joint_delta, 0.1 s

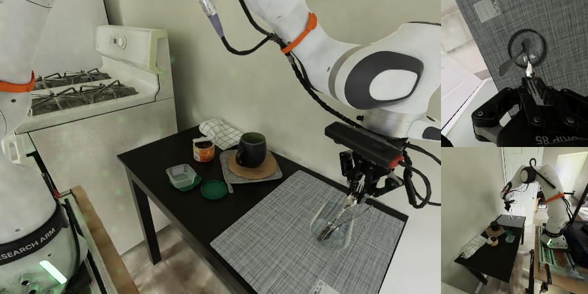R joints -26 34 -8 -94 3 128 -15, 578 -372 142, -2 -2 -100, 34 94 -3, 24. Camera 88 -437 497, 57 63 -52, 75 -67 1

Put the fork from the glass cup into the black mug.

R503472498548496406505476
